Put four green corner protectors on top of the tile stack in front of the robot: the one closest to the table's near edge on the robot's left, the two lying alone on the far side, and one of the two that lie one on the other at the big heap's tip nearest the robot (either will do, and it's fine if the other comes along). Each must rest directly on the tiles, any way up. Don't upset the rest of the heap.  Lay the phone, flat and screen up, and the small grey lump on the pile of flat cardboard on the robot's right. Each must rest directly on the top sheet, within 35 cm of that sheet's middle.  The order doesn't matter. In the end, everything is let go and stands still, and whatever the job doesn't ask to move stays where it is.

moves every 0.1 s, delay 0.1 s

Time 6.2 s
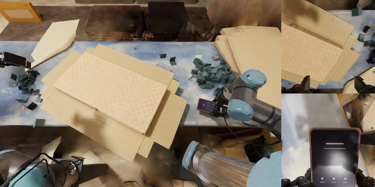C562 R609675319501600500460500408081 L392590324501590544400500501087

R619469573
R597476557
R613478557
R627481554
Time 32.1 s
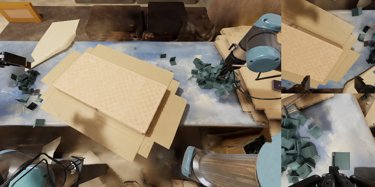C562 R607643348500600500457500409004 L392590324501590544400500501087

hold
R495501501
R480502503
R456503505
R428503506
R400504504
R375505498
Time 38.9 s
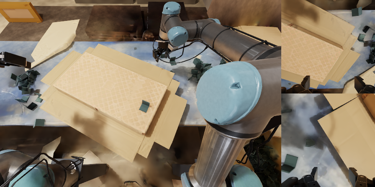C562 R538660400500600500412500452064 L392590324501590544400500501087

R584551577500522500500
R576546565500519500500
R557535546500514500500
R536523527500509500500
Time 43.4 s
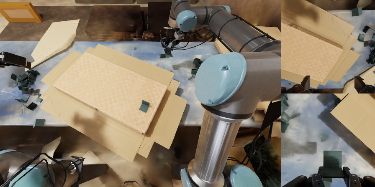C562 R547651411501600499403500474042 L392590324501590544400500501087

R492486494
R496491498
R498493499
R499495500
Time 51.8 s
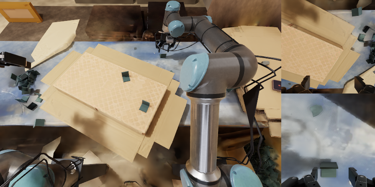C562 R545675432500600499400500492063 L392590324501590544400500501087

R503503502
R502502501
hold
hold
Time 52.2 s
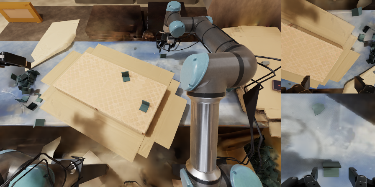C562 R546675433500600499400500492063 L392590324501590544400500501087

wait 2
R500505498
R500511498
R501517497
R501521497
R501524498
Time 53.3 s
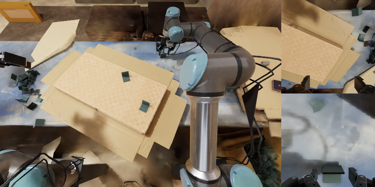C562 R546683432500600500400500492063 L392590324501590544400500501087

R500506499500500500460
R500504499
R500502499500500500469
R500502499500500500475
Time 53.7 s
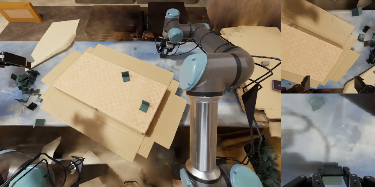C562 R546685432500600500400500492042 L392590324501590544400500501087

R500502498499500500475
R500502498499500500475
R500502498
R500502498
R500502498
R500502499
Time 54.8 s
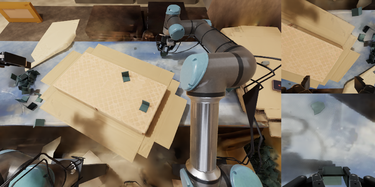C562 R546677431500600499400500492042 L392590324501590544400500501087

R480440461
R478441456
R484458467
R488470476
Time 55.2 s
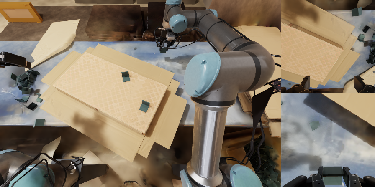C562 R542662423500600499400500492042 L392590324501590544400500501087

R493482485
R496490492
R497495495
R498496497
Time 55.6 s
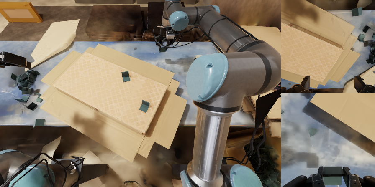C562 R540656418500600499400500492042 L392590324501590544400500501087

R499498498
hold
hold
hold
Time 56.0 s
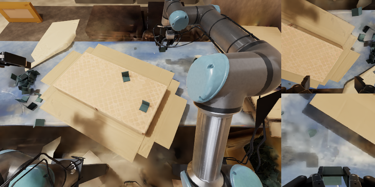C562 R539655417500600499400500492042 L392590324501590544400500501087

hold
R494499494
R477494475
R454488446
R431482412
R440485421
R432484396
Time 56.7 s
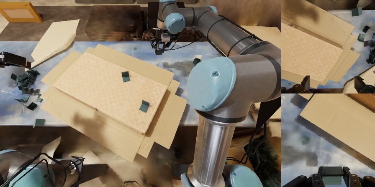C562 R530653406500600499400500492042 L392590324501590544400500501087

R431486375
R446490395
R448493379
R455497375
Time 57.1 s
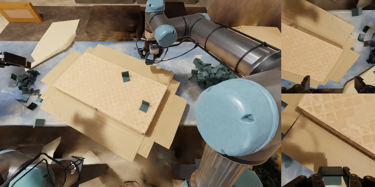C562 R516649383500600499400500492042 L392590324501590544400500501087

R467499401
R473500405
R482502426
R488502448
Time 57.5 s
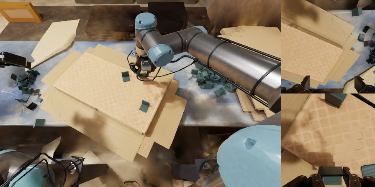C562 R506648357500600499400500492042 L392590324501590544400500501087

R493501467
R497501483
R498500492
R499500497
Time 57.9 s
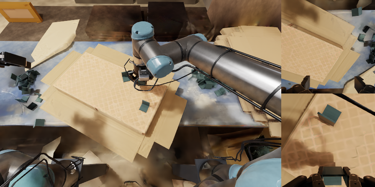C562 R503649344500600499400500492042 L392590324501590544400500501087

hold
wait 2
R500506500
R500512500
R500518500
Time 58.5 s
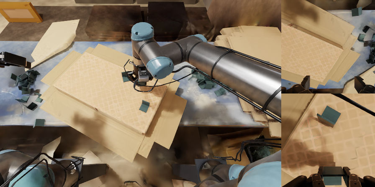C562 R503649343500600500400500492042 L392590324501590544400500501087

R501517500
R501515500
R501512500
R501509501500500500520
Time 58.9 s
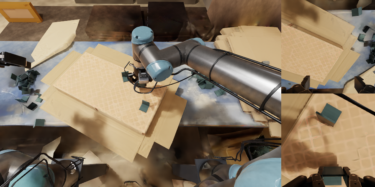C562 R503652343500600500400500492042 L392590324501590544400500501087

R500506501500500500520
R500504501500500500520
R500503501500500500520
R501478500500500500513
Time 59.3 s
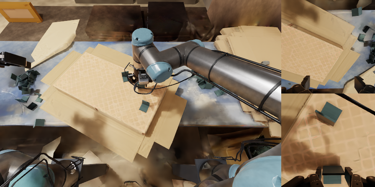C562 R503654343500600500400500492056 L392590324501590544400500501087

R501454500
R501430500
R500413501
R500429500
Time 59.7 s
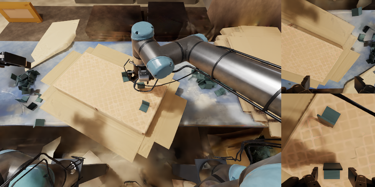C562 R503645343500600500400500492062 L392590324501590544400500501087

R501450500
R501470500
R501484500
R501492500
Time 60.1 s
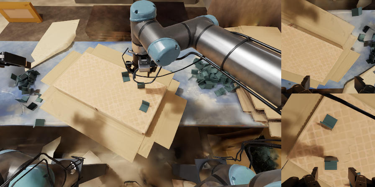C562 R503632343500600500400500492062 L392590324501590544400500501087

R500495500
R500498500
R500499500
hold
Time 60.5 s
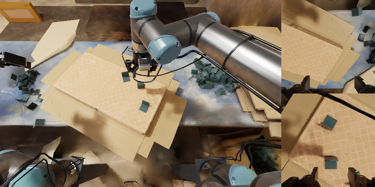C562 R503630343500600500400500492062 L392590324501590544400500501087

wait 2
L499503501500498500500
L495510502498494498500
L489522505497487496500
L481537507494479493500
L473553508492470491500
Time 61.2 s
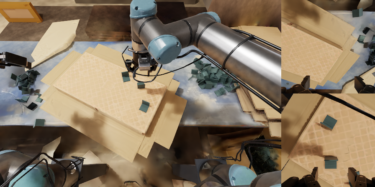C562 R503630344500600500400500492062 L391592325500590543400501497087

L465568507490462489500
L457581503489454487500
L450592497488447486500
L444601489487442485500
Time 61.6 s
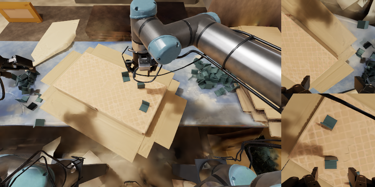C562 R503630343500600500400500492062 L383607327496593536406509468087

L441606480487438485500
L440609470487436485500
L441608460487435486500
L445605452488435487500
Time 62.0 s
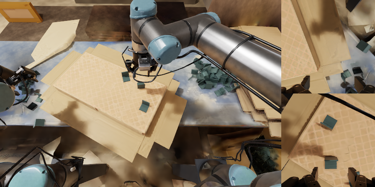C562 R503630343500600500400500492062 L369632323494597522435513425087

L450599445488437488500
L457591442489441489500
L465581442490447491500
L473569446491454492500
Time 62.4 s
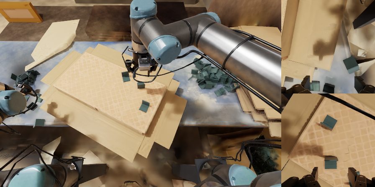C562 R503630343500600500400500492062 L357656311495599509483508402087

L480555454493462494500
L487539465494472495500
L492525477496482497500
L496514486498490498500
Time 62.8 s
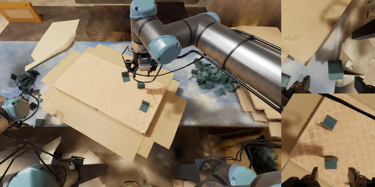C562 R503630343500600500400500492062 L352669301499600503514503401087

L498507492499495499500
L499504496
L500502498
hold
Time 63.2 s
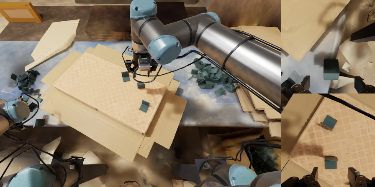C562 R503630343500600500400500492062 L351672298500600501522501402087

hold
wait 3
L500506500500500500478
L500512500500500500478
L499517500500500500478
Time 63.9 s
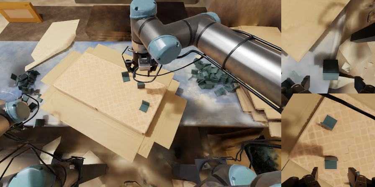C562 R503630343500600500400500492062 L351673297500600501523501403087

L499521500
L499523500500500500491
L499524500
L499520500
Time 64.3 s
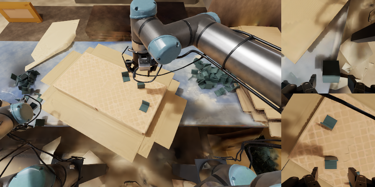C562 R503630343500600500400500492062 L350677297500600501523501403066

L499520500
L500520500
L500522500
L500520500
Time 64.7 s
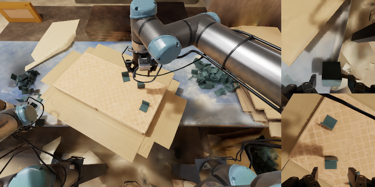C562 R503630343500600500400500492062 L350683297500600501523500403066

L500515500500500500460
L500509500500500500460
L500505500500500500460
L500502500
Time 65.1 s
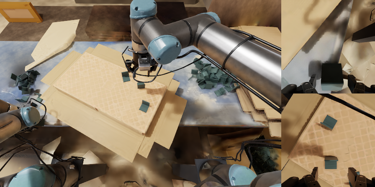C562 R503630343500600500400500492062 L350686297500600501523500403059

L500501500500500500465
L500500500500500500475
L500500500500500500475
L500500500500500500475
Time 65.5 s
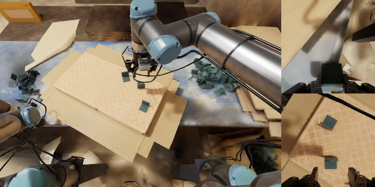C562 R503630343500600500400500492062 L350687297500600501523501403042

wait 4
L500476500
L500452500
L510435513
L520426527
L530423539
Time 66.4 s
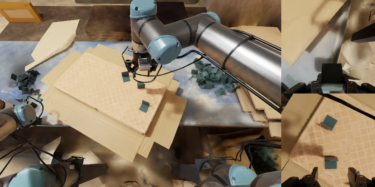C562 R503630343500600500400500492062 L351678298500600501523500403042

L526441533
L530441537
L532440540
L536434545
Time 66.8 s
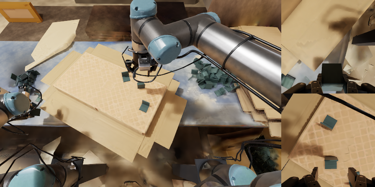C562 R503630343500600500400500492062 L357663307500600501523500403042

L529447537
L520462526
L512478515
L506488508
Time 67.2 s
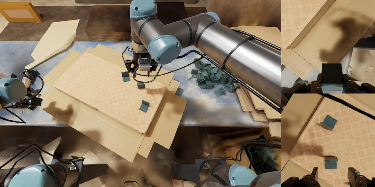C562 R503630343500600500400500492062 L364650316500600501523500403042

L503494504
L501496502
L500498501
hold
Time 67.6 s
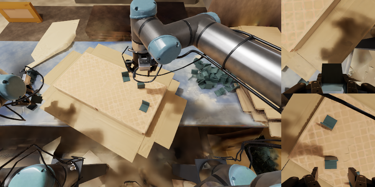C562 R503630343500600500400500492062 L365648317500600501523500403042

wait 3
L512500523
L546502574
L588507621
L582507610
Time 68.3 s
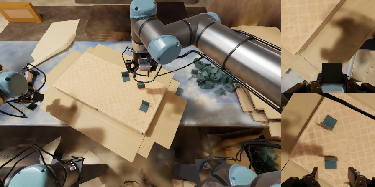C562 R503630343500600500400500492062 L369648323500600501523501403042

L567508584
L564510569
L544508545
L531506530
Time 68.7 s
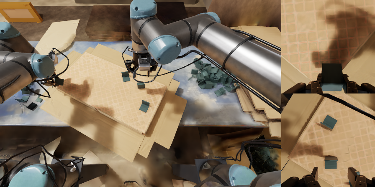C562 R503630343500600500400500492062 L386649347500600501523501403042

L519504518
L510502509
L505501504
L503501502
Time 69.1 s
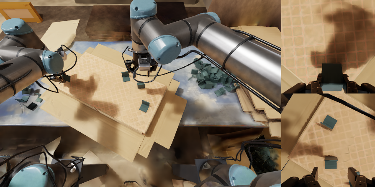C562 R503630343500600500400500492062 L392650352500600501523501403042

hold
hold
hold
L499506500
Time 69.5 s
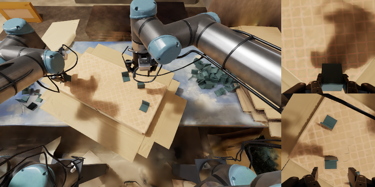C562 R503630343500600500400500492062 L393651353500600501523501403042

L499512499
L499518499
L499517498
L499514498
L499511499
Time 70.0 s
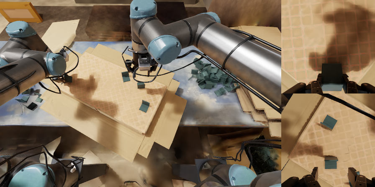C562 R503630343500600500400500492062 L393654353500600501523501403042

L499508499500500500520
L499505499500500500520
L499504499500500500520
L499502498499500500520
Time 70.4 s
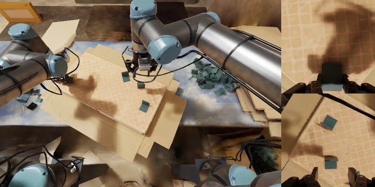C562 R503630343500600500400500492062 L393656353500600501523501403045

L499478498499500500514
L499453498
L499429499
L499413499
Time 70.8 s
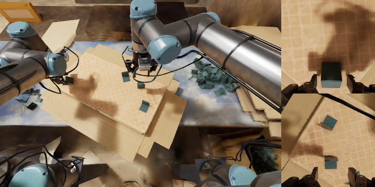C562 R503630343500600500400500492062 L393652353500600500523500403062

L499429499
L499450499
L500470499
L500485499
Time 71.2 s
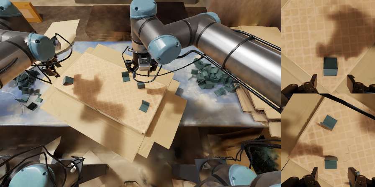C562 R503630343500600500400500492062 L393635353500600500523500403062

L500492499
L500496499
L500498499
hold
